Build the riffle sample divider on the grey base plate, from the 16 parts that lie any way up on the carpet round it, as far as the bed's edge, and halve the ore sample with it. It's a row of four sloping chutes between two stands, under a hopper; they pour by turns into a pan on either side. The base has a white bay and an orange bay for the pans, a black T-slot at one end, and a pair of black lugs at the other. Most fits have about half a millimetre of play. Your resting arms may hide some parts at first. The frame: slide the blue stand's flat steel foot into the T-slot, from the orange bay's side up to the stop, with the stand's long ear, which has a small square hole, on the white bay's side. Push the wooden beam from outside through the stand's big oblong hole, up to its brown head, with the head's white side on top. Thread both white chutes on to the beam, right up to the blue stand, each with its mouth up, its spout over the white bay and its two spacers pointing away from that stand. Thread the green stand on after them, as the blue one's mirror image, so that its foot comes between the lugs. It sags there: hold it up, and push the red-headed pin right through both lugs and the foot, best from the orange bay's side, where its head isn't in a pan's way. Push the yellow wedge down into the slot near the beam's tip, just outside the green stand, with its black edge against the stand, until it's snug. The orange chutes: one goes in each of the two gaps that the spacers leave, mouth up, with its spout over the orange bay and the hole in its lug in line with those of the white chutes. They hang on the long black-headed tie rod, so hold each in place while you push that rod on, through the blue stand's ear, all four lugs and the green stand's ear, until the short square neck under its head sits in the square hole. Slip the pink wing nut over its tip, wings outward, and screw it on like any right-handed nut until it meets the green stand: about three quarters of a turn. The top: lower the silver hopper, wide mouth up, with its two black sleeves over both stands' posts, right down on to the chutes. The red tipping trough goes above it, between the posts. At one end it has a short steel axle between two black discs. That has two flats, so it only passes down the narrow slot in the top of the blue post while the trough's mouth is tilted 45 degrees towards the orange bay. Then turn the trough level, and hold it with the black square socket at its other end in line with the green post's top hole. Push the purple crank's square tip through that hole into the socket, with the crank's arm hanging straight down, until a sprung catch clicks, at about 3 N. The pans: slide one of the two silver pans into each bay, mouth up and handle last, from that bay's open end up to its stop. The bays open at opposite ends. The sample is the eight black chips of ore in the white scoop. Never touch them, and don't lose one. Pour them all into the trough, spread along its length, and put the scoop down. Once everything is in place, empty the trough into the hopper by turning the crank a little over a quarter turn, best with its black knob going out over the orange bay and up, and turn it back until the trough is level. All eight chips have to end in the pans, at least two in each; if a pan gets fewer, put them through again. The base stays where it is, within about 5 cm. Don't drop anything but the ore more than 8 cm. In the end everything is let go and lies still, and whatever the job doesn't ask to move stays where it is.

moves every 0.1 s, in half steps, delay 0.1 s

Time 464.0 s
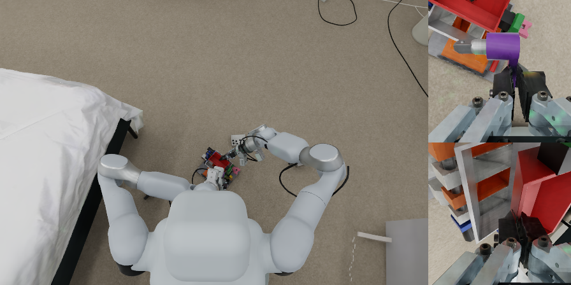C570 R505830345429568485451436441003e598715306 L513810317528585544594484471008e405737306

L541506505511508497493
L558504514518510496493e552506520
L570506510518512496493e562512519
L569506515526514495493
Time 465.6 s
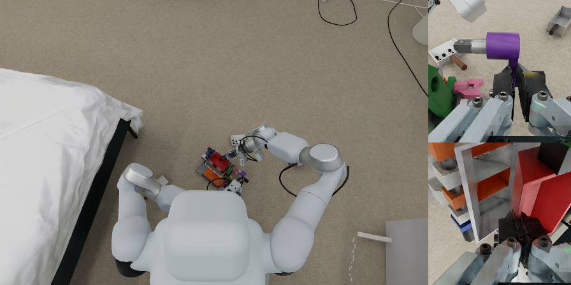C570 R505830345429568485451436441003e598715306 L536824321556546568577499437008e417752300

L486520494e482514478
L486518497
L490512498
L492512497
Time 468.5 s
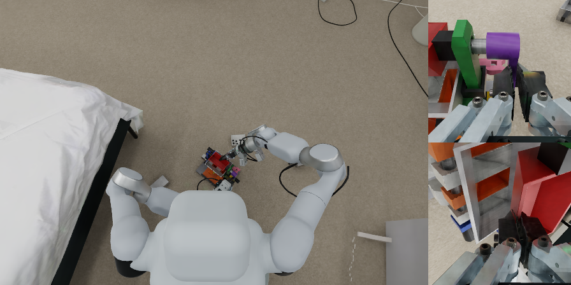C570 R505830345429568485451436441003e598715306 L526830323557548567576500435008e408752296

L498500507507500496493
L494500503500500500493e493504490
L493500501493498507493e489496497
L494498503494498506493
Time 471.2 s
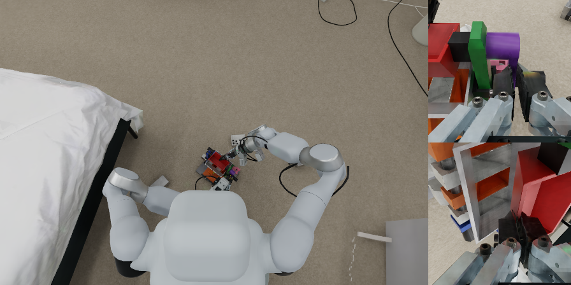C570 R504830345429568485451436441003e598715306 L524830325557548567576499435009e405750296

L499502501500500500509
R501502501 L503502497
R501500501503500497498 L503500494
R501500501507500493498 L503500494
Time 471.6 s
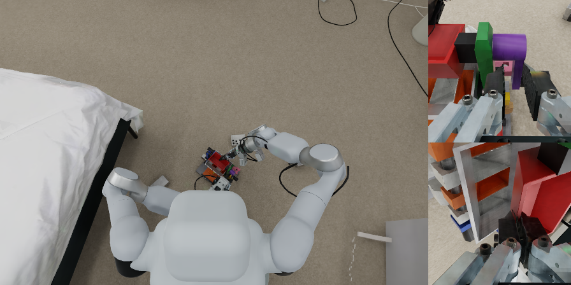C570 R504830345429569485451436440003e599714306 L523830326557547567577500436019e405750296

R503498503513500488498 L503500494
R504498504517500486498 L504500496
R504498504519500485498 L504500496
R503496503519500485498 L503500497
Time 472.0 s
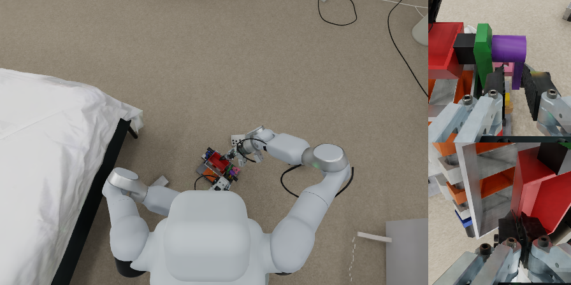C570 R505829346435576493446447434003e601711305 L523830326557547567577500436019e405750296

R503498503510500490498
hold
hold
hold
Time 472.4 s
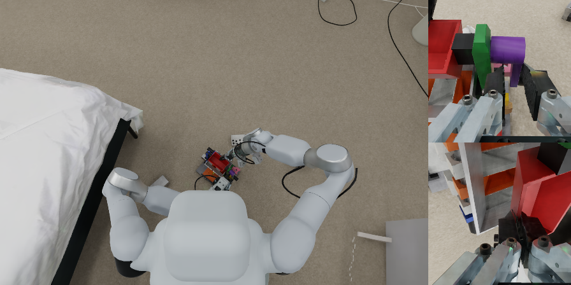C570 R505829346438579496444452432003e602710304 L523830326557547567576500436019e405750296

R501500501501500499526
R501500501501500499526
R500500500500500500521
R501500499500500500506
hold
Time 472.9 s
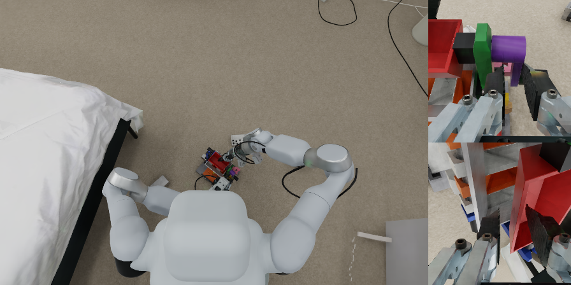C570 R505829346439579497444453432028e603709304 L523830325557547567576500436019e404750296

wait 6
R518476502 L492498488
R535452502 L482494478
R530462505 L482498481
R523460501500500500540 L479498475
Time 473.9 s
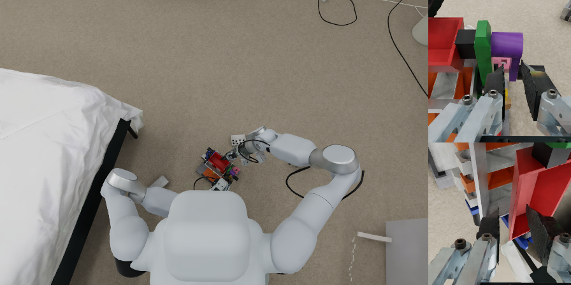C570 R510823347439579497443454432028e607705301 L522829323557548567576499435019e402750295

R527448496499500501540 L473494468
R534434507501500501540 L466496458
R521454502500500500540 L475496471
R528460501499508499532 L489498486e488504487
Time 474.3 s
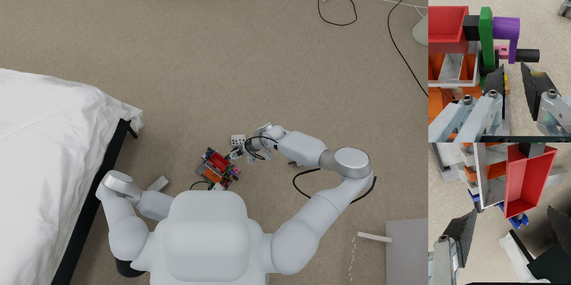C570 R516813347439579497443454432081e613699296 L516828317557548567576499435019e399749293

R542456498499514496520 L496498498e495504491
R545456504500514494507
R541480502500522494500e526472464
R548504501500534492500e528482460
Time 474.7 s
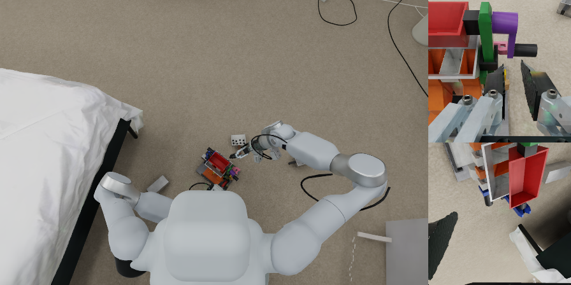C570 R525806349442581505433455440100e619694289 L516828316557548567576499435019e398749292

R557520493497536489500
R548522493497536491500
R547522497497536491500
R548526493496536490500
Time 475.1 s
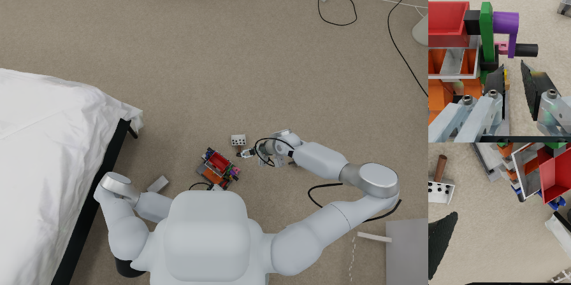C570 R537810349452585519416461462100e624693281 L516828316557548567576499436019e398749291

R547524494499536490500
R548526493499536490500
R548526490496536490500
R548528493496536490500
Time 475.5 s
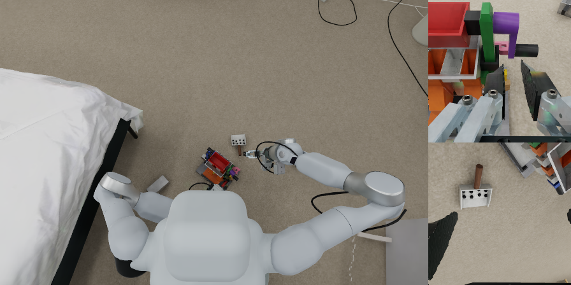C570 R548815350466589530406468487100e626695275 L516828316557548567576500436019e398749292

R547526494497536491500
R548526493497536491500
R550526494497536489500
R548526496497536489500
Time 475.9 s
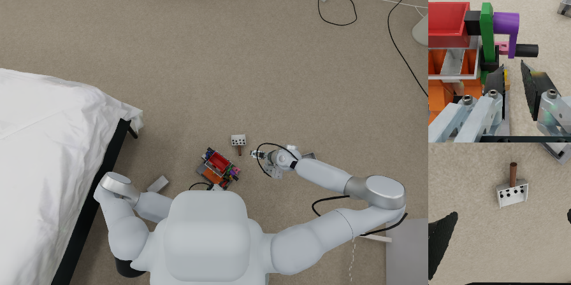C570 R560820349483591537404476515100e627696273 L516828316557547567576500436019e398749292

R545526496497534491500e500522500
R547526497497534491500e499524501
R551526498499538490500
R551526501499538490500
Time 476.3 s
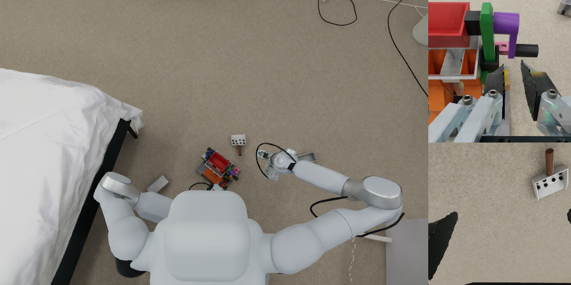C570 R571824349500592539410483540100e627700274 L516828316557547567576500436019e398749292

R550528500497536489500
R554526501497536489500
R551526501499536490500
R554526501499536490500
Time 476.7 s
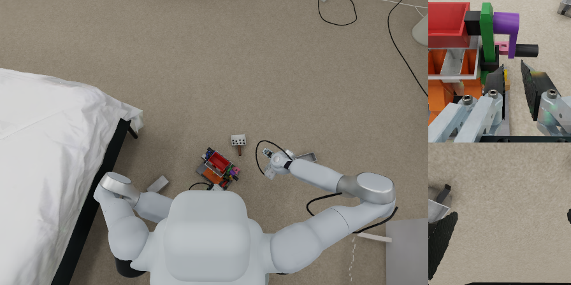C570 R582829349517592535423490563100e624703278 L516828316557547567576500436019e398749292

R552528500497536489500
R554526501497538489500
R552526503499536490500e485538514
R554526504500536489500e486542511
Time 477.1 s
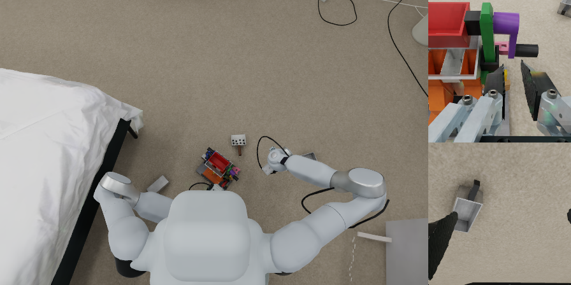C570 R593834349533590528442496582100e621708283 L516828316557547567576500436019e398749292

R554530501499538490500
R551532501499538490500
R554542504499532490500
R548556504499524493500
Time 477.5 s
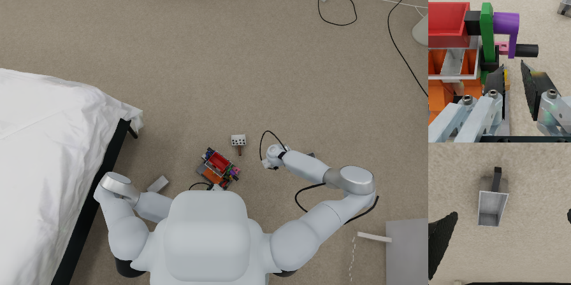C570 R603840349545588517465500594100e617715286 L516828316557547567576500436019e398749292

R547556503499520493500e479554504
R528534501499512496500e489540494
R514532500
R510536504
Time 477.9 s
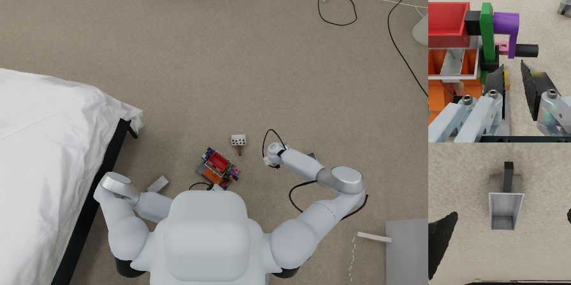C570 R609848350549586513473501596100e614722287 L516828316557547567576500436019e398749292

R513538499
R511532497
R508526500e493526490
R506520500e496526487
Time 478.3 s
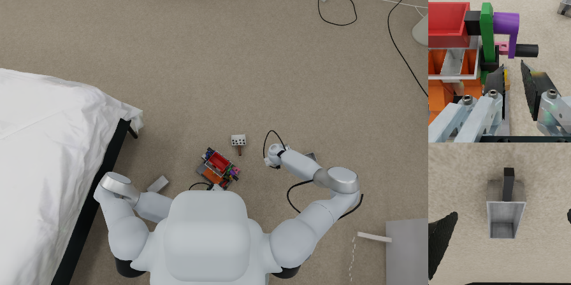C570 R611854350549586513473501596100e612726287 L516828316557547567576500436019e398749292

R504520496
R504518499
R504518499
R504516499
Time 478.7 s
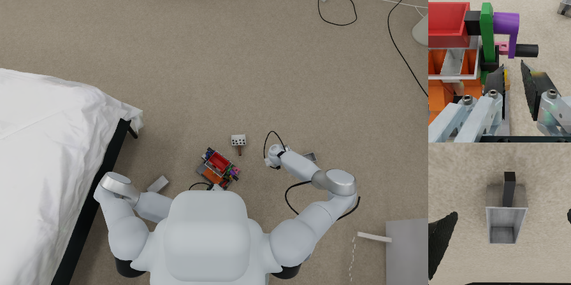C570 R612857350549586513473501596100e611729286 L516828316557547567576500436019e398749292

R503512497
R501508499e497514491
R499506499e499512493
R499504496
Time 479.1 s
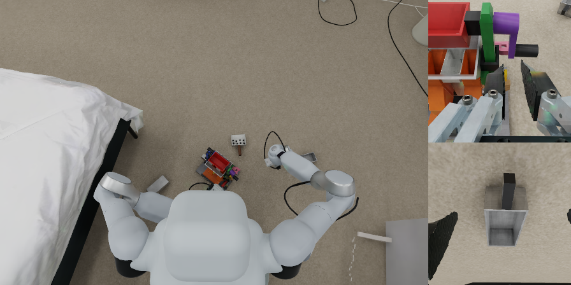C570 R613858351549586513473501596100e611731285 L516828316557547567576500436019e398749292

R500502497
hold
hold
hold
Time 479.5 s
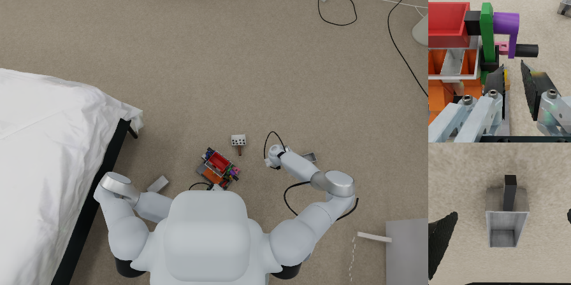C570 R613858350549586512474501596100e611731285 L516828316557547567576500436019e398749292

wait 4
R514506503500500500473
R530512508500500500473
R542516510500502500480
R542518510501502499494
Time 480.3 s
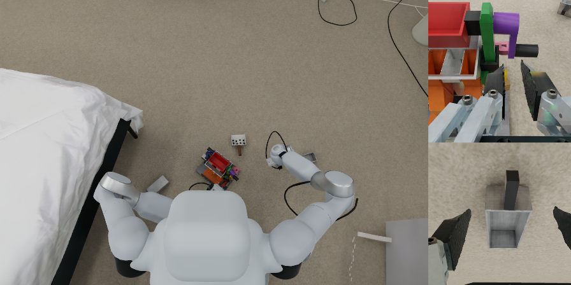C570 R617861351548587512473501596074e610732285 L516828316557547567576500436019e398749292

R537524509
R528526506
R524524505
R514512503e493516493
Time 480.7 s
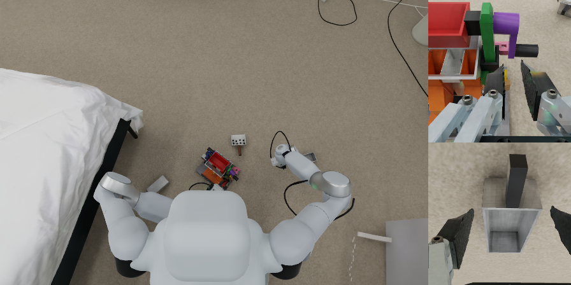C570 R623865353549586513473501596074e609735285 L516828316557547567576500436019e398749292

R510510502e495516491
R507514502
R510514502
R510514502
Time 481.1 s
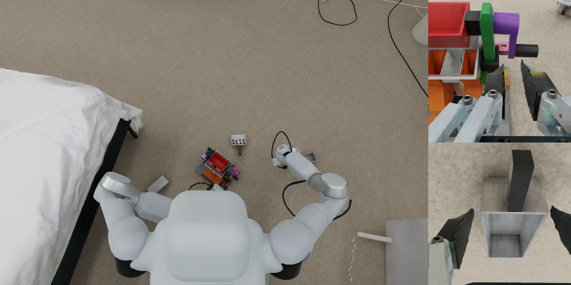C570 R625868353549586513474501596074e607737284 L516828316557547567576500436019e398749292

R504508502
R504508502
R506510503
R507510502
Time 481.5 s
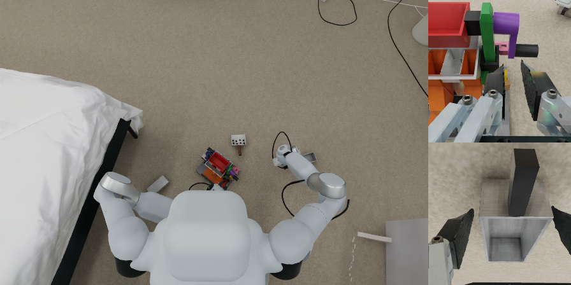C570 R626870354549586513474501596074e606738285 L516828316557547567576500436019e398749292

R504506502
hold
hold
hold
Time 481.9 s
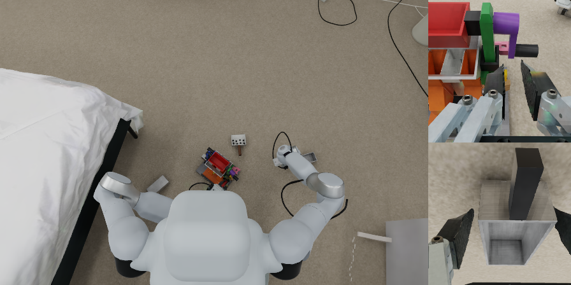C570 R627870354549586513474501597074e606739285 L516828316557547567576500436019e398749292

hold
R500500500500500500469
R500500500500500500469
R500500500500500500478
R500500500500500500488
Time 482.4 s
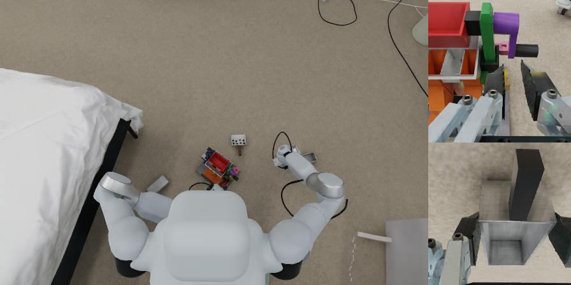C570 R626871354549586513474501597056e606739285 L516828316557547567576500436019e398749292

R500500500500500500488
R500500500500500500488
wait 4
R500482500
R500466500
R500442506
R500430508
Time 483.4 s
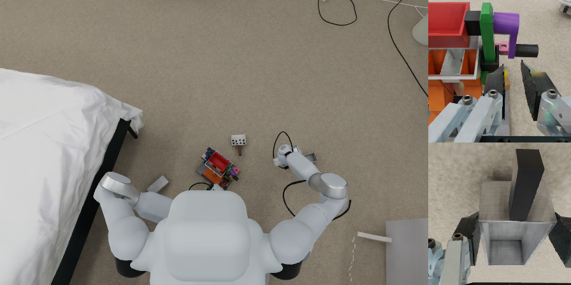C570 R627865353549586512474502597056e609736284 L516828316557547567576500436019e398749292

R497454508
R496482507
R496498501
R500496503
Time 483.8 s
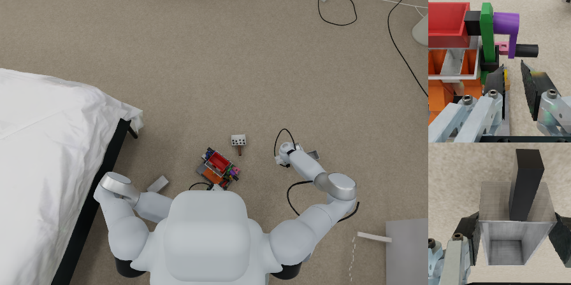C570 R626860353549586512474501597056e612732283 L516828316557547567576500436019e398749292

R503496503
R503496503
R500496503
R500498503
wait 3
R482500492500484500490
R464502485500468500490
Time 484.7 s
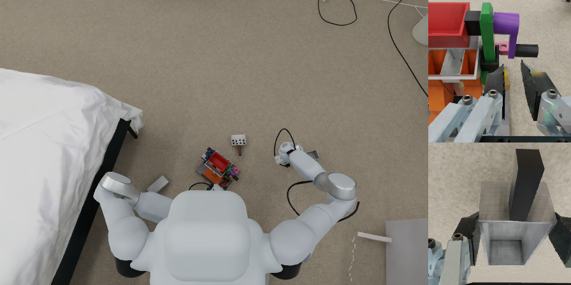C570 R626859354549586515470500595056e613731282 L516828316557547567576500436019e398749292

R448506475497462503490
R444508473497460503490
R446506472499460501490
R446508469499462501490
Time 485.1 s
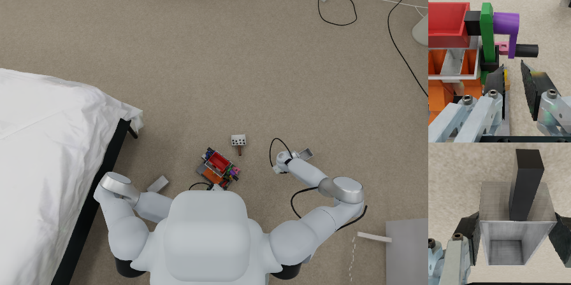C570 R616859351543586528444501583056e617728278 L516828316557547567576500436019e398749292

R446508469499462501490
R447508470499462501490
R448508469497462500490
R450506470497462500490e513496476
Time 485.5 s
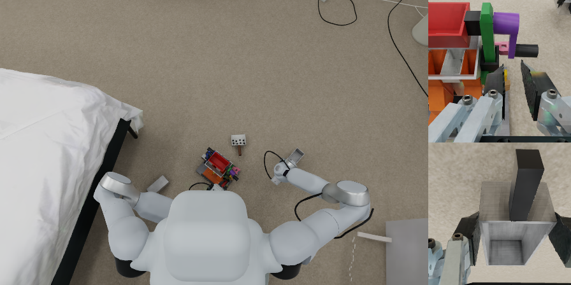C570 R606860347534586539423501564056e620726275 L516828316557547567576500436019e398749292

R448506472497462503490e513496476
R450506473497464503490
R450506473499464501490
R450504473499464501490
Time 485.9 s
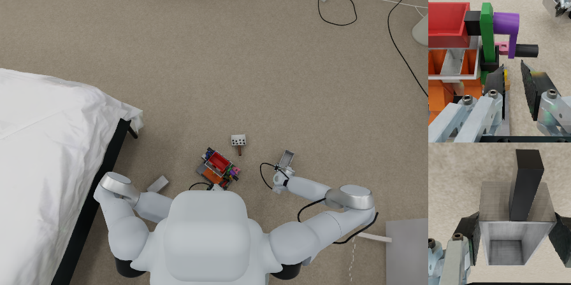C570 R596861343521586546408501540056e622724272 L516828316557547567576500436019e398749292

R451502475499462501490
R450502476500462500490
R451504475500464500490
R450504473499462501490
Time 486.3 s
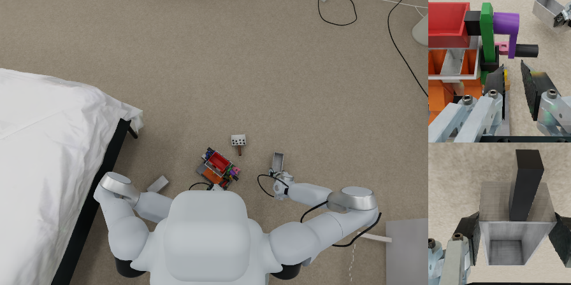C570 R586861339508586550401501513056e623722271 L516828316557547567576500436019e398749292

R453502476499462501490
R454502478499464501490
R453502476499464501490e503500492
R453502476500464500490e503502492
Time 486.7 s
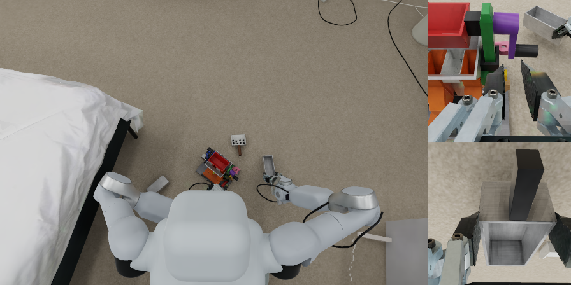C570 R576861335493586550401501484056e624721271 L516828316557547567576500436019e398749292

R453504476499464501490
R450506473499462501490
R454504478500464500490
R452504479499464501490
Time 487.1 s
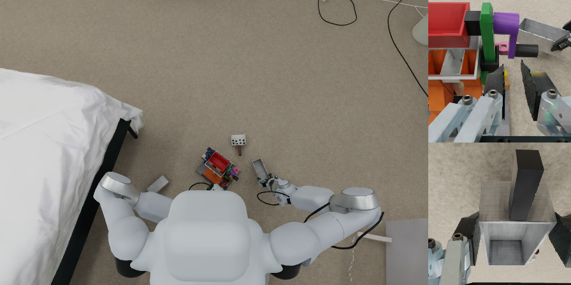C570 R566862330480586546409501458056e624721271 L516828316557547567576500436019e398749292

R452502479499462501490
R455502482500462500490
R457502483500464500490
R461502485500470500490
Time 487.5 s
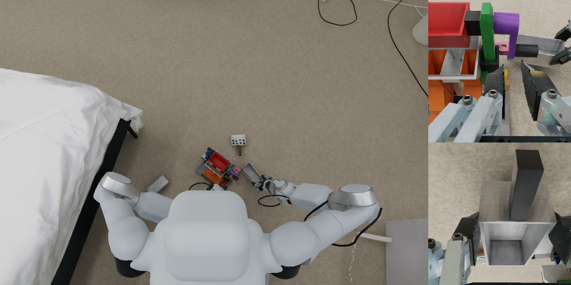C570 R555862326467586539425500434056e623720274 L516828316557547567576500436019e398749292

R473502489500480500490e496506504
R479510492500488500490e494512503
R482514495500492500490
R482514492500494500490
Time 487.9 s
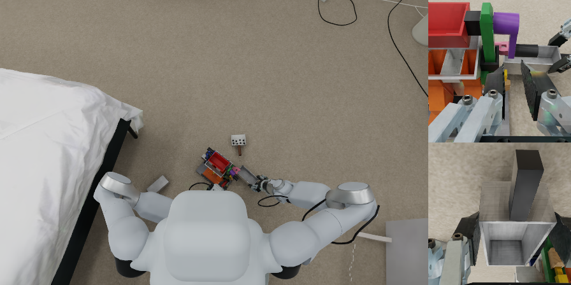C570 R551864324463586535433501426056e621722276 L516828316557547567576500436019e398749292

R486512494499496501490
R487512493499496501490
R487512495
R486512494499496499490
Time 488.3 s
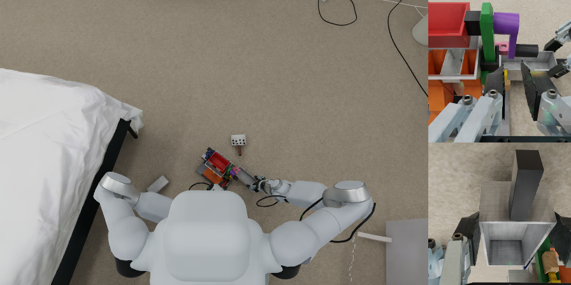C570 R548865324462586534435501424056e620723277 L516828316557547567576500436019e398749292

R487510493
R493506496
R499504496
R500504494
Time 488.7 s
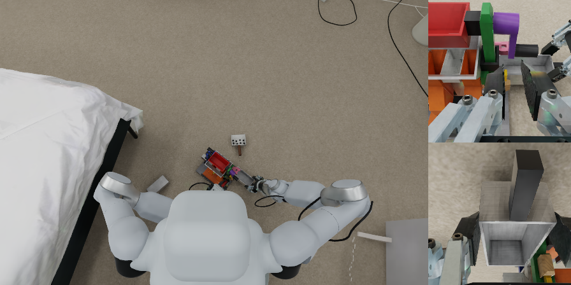C570 R546866324462586533436501423056e619724278 L516828316557547567576500436019e398749292

R500504494
hold
hold
hold
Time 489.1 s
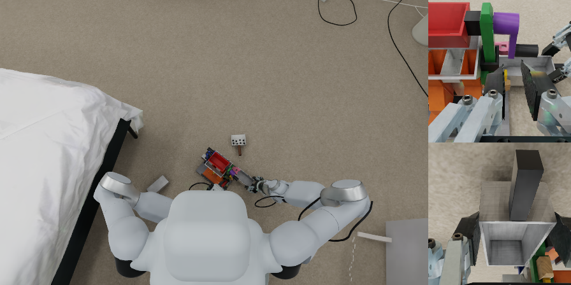C570 R546867323462586533436501423056e618725278 L516828316557547567576500436019e398749292

hold
R494502503
R487504507
R484506509
R486504511
R488502511
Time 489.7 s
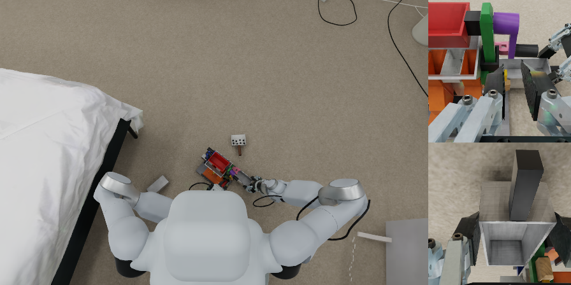C570 R544868324462586533436501423056e617726280 L516828316557547567576500436019e398749292

R488500511
R487500512
R487500512
R491498508
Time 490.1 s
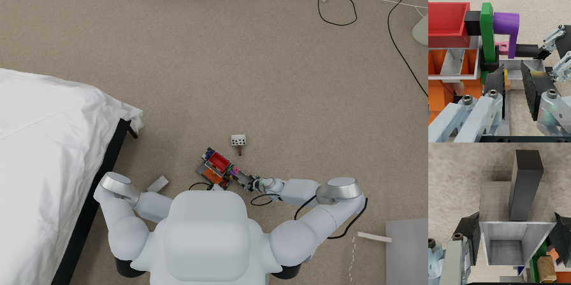C570 R541868326462586533436501423056e616727281 L516828316557547567576500436019e398749292

R491498508
R490500510
R491500508
R497498506
